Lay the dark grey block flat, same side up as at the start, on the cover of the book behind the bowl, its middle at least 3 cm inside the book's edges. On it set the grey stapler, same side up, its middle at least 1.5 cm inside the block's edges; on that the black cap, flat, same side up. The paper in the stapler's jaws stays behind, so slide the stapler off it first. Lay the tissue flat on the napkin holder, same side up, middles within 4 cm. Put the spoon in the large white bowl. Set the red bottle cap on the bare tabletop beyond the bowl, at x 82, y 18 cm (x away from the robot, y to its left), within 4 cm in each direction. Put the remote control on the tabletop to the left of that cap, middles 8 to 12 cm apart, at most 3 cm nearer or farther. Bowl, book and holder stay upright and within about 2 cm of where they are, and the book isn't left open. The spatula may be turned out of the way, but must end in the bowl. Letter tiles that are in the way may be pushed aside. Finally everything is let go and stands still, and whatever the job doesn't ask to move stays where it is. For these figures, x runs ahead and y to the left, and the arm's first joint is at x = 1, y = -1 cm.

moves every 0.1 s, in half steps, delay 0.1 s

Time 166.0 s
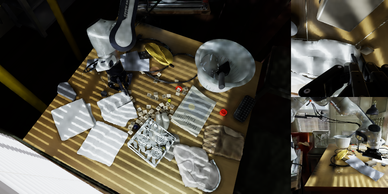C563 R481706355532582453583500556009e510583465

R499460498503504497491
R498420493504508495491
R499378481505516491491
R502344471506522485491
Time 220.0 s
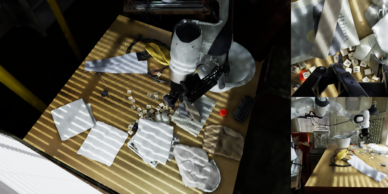C563 R533681330504599484426492433050e556592456

R420488550507460510500
R417490552509458511500
R424492549509460511500
R423494551510460509500
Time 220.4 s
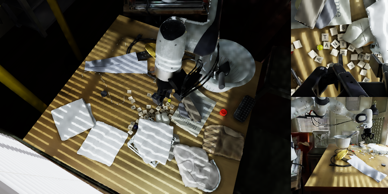C563 R519681334501599487440490421050e552590456

R421496551508458508500
R428498548508460508500
R424500547508460508500
R423502545507458510500
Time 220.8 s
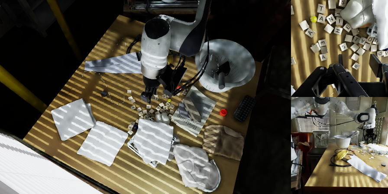C563 R506681338498599489456490411050e547590456

R430502543506460510500
R426504542506458510500
R422506541506458510500
R427508538506460510500
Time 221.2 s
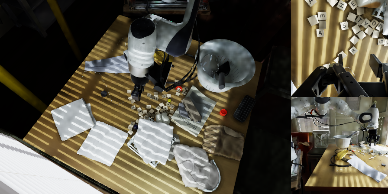C563 R494683342495600492474491404050e543589455

R423510537505458512500
R421514536505458512500
R426516533503460511500
R422518534503458511500
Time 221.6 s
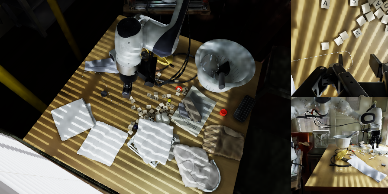C563 R482685346492599493492492401050e538590455

R418520533504456514500
R422520532504458514500
R421522532504458514500
R421524530504458514500
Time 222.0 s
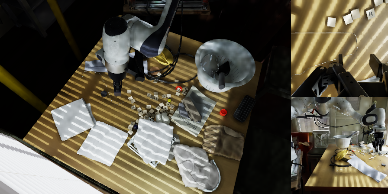C563 R469688350489599493510494401050e534590456

R424524527504460514500
R446520522505468512500
R453516518503472511500
R461514512503474511500
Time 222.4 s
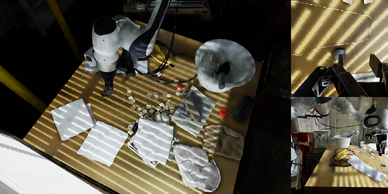C563 R459691353486599493525496403050e529592456

R464512511503476511500
R468512512504478509500
R470510510504480509500
R473508509502482509500
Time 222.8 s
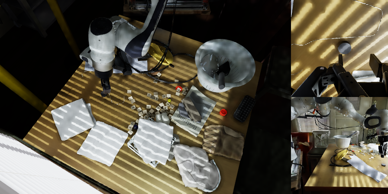C563 R455692355485599493532498405050e528592456

R476508506502484509500
R478508506502484509500
R478508506502484509500
R480506505502486509500
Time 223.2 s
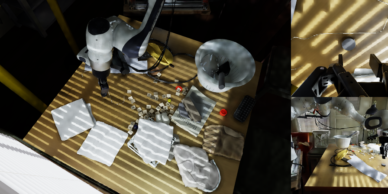C563 R452693356484598492537499407050e526593456

R484506504502488507500
R489504503502490507500
R493502502500490506500
R494502500500492506500
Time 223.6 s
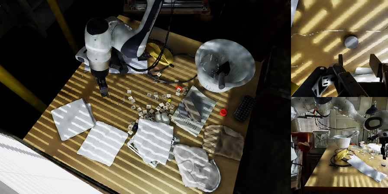C563 R451693356483598492538499408050e526593456

R496502501500492506500
R495502503501492504500
R497504503501494504500
R496502505
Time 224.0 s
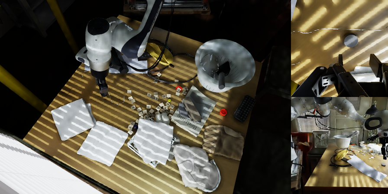C563 R450693356482598491541500409050e526593456

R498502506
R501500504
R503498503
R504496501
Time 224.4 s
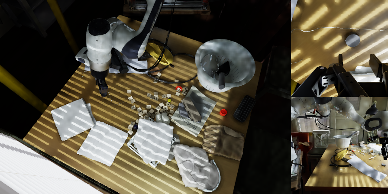C563 R449694356481598491542500409050e526593456

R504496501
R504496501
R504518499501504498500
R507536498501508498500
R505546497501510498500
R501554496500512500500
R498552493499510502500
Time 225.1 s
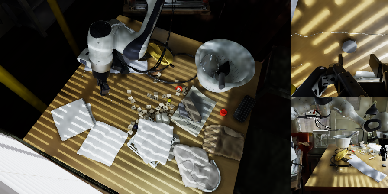C563 R451698357482598493541501409050e526595456

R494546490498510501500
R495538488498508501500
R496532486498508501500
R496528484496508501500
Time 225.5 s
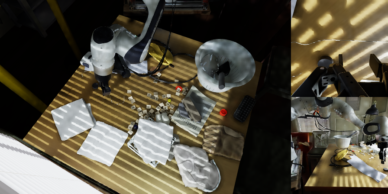C563 R451704358481598494540502408050e526597455

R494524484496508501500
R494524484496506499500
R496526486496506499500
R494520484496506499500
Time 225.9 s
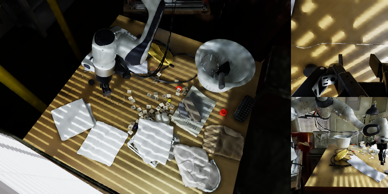C563 R452706358481598494539502408050e526598455

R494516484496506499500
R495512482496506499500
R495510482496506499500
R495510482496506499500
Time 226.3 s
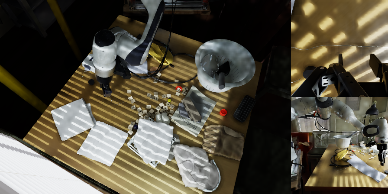C563 R452707359481598494539502408050e526599455

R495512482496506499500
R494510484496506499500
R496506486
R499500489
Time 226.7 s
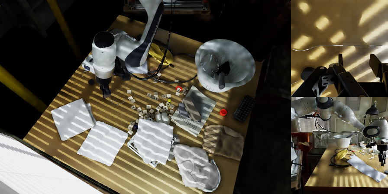C563 R451708357481598493537501407050e525601454

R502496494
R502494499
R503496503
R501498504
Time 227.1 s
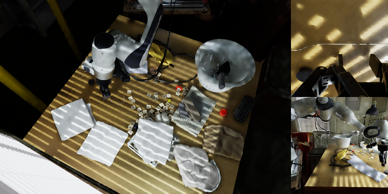C563 R451708356481598492537500407050e525602454

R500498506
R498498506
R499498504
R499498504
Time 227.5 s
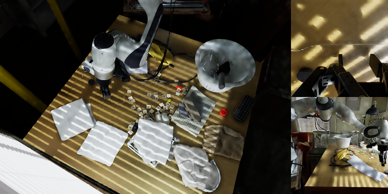C563 R451708356481598493537500407050e525602454

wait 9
R496464507500502500500
R490428512500504500500
R470428533500514500500
R456438552501522498500
R445462570501530498500
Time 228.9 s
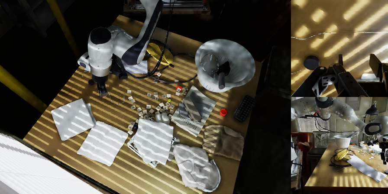C563 R446700358479598493532501405050e524598455

R441482577501532498500
R439494576501534498500
R443496571499532496500
R461496551499524496500
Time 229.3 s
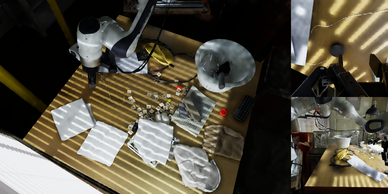C563 R435698369478598498517502401050e523595456

R480512534497516495500
R495526517497510497500
R504536509499506498500
R503532503
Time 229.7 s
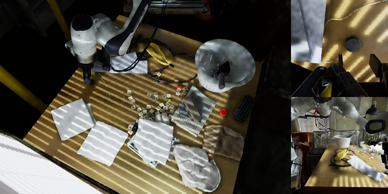C563 R432700374479598500511502401050e521595457

R501534498
R499534496
R498532493
R496532493493502502500
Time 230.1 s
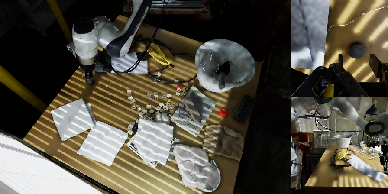C563 R433703375480598501510503401050e521596456

R494526490493502502500
R494526492493502502500
R496526493
R496524493
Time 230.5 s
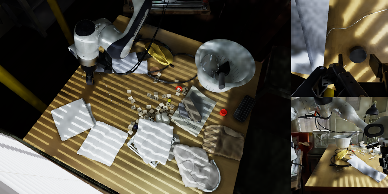C563 R433706375480598501510503401050e522597456

R496518493
R494514492
R494510492
R494510492
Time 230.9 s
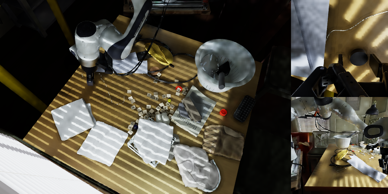C563 R433707375480598500510502401050e521598456

R494510492
R495510495
R497506497
R497504497
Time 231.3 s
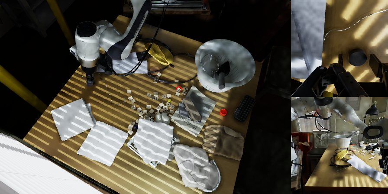C563 R433708374479598498509500400050e521598456

hold
hold
hold
R500498500502498501460
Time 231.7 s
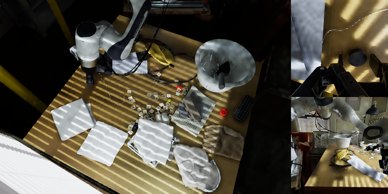C563 R433708374479598498509500400050e521598456

R500498500502498501460
R500498500502498501460
R500498500502498501462
R500498500502498501470
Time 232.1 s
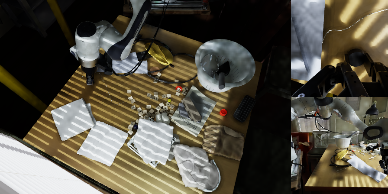C563 R433708374479598498509500400030e521598456

R500498500502498501470
R500498500502498501470
hold
hold
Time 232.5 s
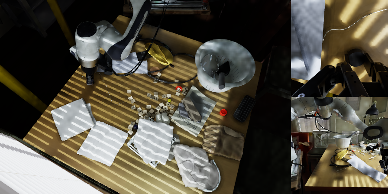C563 R432708374479598498510500400030e521598456

hold
hold
hold
hold
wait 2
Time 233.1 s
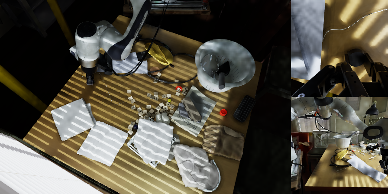C563 R433708374479598498510500400030e521598456

hold
R505462497500498500490
R510426494500494500490
R541404487500480500490
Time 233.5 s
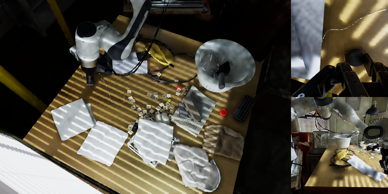C563 R432706373478598498511501401030e522596456

R572392481501466498490
R597410481503458497490
R609434489503454497490
R591460503503462497490
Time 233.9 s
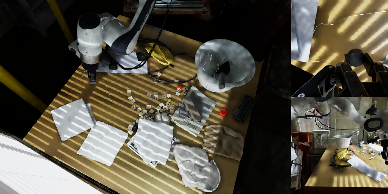C563 R442692366478597494529501404030e526589457

R588472504501462496490
R585474501501460498490
R572476502499466498490
R580472495499462498490
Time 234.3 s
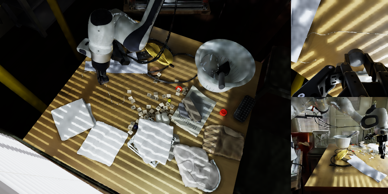C563 R453689363480598493546503411030e531583458

R585468493499458498490
R576472496496464499490
R581470494496462499490
R587468493498460499490
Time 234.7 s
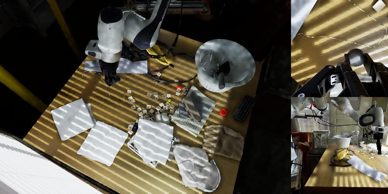C563 R463686359482598489561503421030e535579460

R575472498499464498490
R580470495499462498490
R583468492499460498490
R571472497496464499490
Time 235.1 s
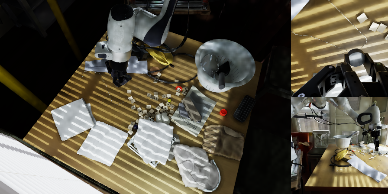C563 R474683355484598487575503434030e537576461

R578472495496462499490
R585472493498458499490
R575476498498464499490
R581476494498462499490
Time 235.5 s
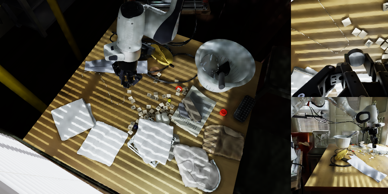C563 R485679351487598484586503449030e539573463

R585476493498460499490
R573480498498464499490
R578480495499462498490
R583480492499458498490
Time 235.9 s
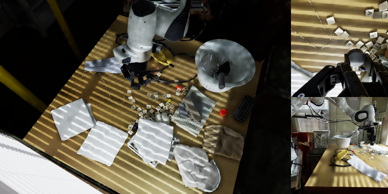C563 R495677348490598482594503466030e541571464

R572484495498464499490
R577484491500462500490
R583484486500458500490
R572486489500464500490
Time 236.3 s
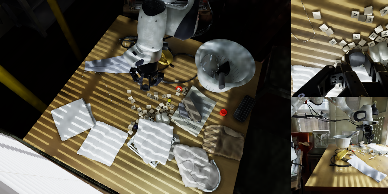C563 R506675344494598480599503484030e543570464

R578488487501462498490
R583490484501458498490
R572492487501464498490
R576494482500462500490
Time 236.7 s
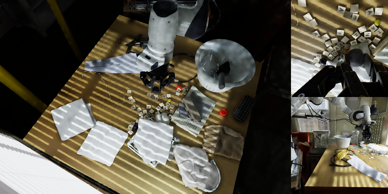C563 R517674341498598479600503502030e544570464

R581498479502458501490
R570502480502464501490
R573506475502462501490
R577512470500458500490
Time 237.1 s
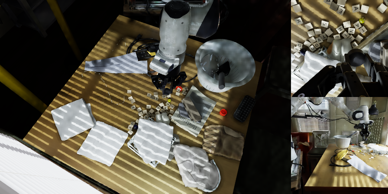C563 R528672338502598480598503520030e545572464

R568514473500464500490
R573514469500462500490
R578514466499458502490
R567512469500462500490
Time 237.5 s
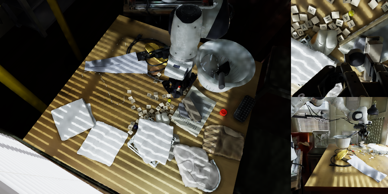C563 R539673335505598481592503538030e546575462

R567516469500464500490
R561520469500468500490
R556520470500470500490
R544518475498478499490
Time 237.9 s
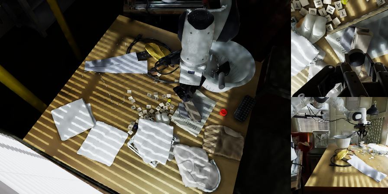C563 R548674332508598482585503552030e548579460

R530526481498484499490
R520530487498490499490
R515532490500492500490
R515532492500494500490
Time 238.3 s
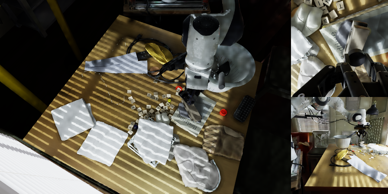C563 R551677330508598483583503556030e548583458

R515528492
R515526492
R514526494
R512526493
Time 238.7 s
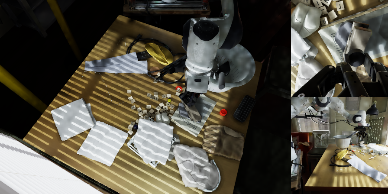C563 R552680330508598483582503557030e548586457

R512520493
R510514493
R510510493
R510508493
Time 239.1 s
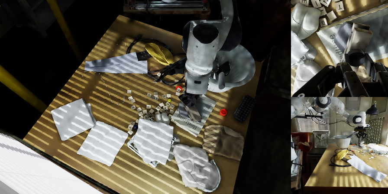C563 R552682330508598484582503557030e548587457

R510506493
R510508493
R510508494
R505506495
R504504495
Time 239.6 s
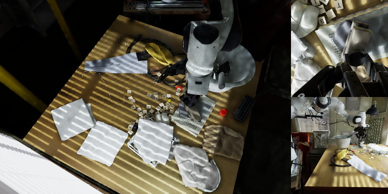C563 R553683329509598483581503558030e548587456

hold
hold
hold
hold
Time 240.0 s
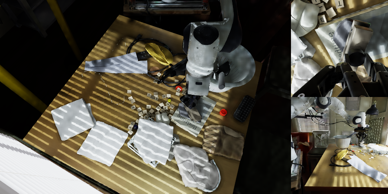C563 R553683329509598482581503558030e548588456

R499498502501500498516
R499500502501500498516
R499500502501500498516
R501500502500500500510
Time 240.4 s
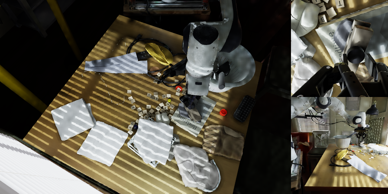C563 R553683329509598482581503558045e548588456

hold
hold
hold
hold
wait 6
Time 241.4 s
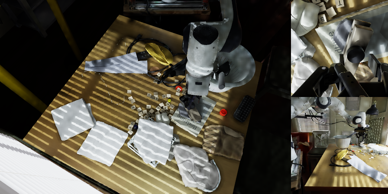C563 R553683329509598482581503559046e548588456

hold
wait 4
R498496501
R499496502
hold
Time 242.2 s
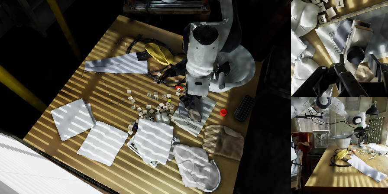C563 R553683329509598482581503558046e548588456

hold
hold
hold
hold
hold
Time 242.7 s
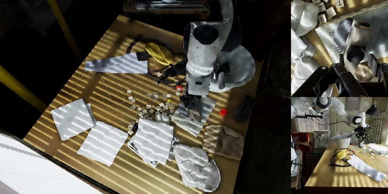C563 R553683329509598482581503558046e549587456

hold
hold
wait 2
R500476500
R498452499
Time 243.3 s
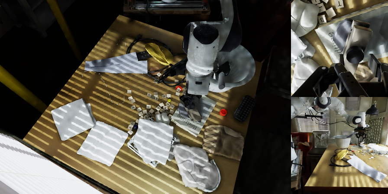C563 R553682329509598482581503558046e548586457

R482434505
R467424516
R444434528
R427446538
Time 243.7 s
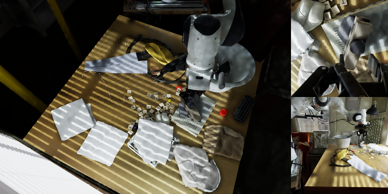C563 R550672328508598480582505558046e547582459

R426460542
R422466542505498497500
R426468542503498497500
R433470539
